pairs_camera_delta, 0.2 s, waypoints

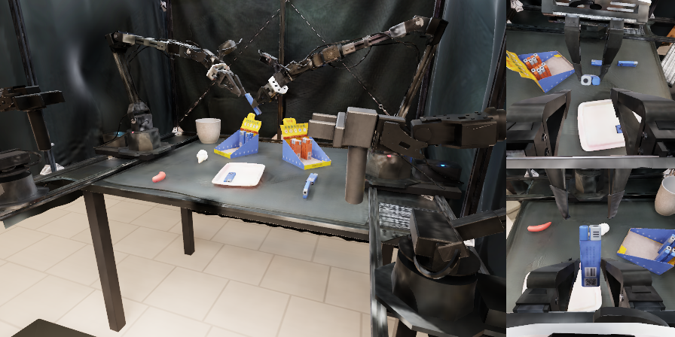R 10 -222 1025, -77 46 45, 35 -28 89, 24. L -43 -264 1030, 77 64 -8, -30 24 -92, 46. Camera 350, 0 -95 -32

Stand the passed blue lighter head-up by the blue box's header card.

R: position x=-23 y=-19 z=+3 rotation rx=-0.8 ry=+1.0 rz=-1.7 grip=-24 | L: grip=+1
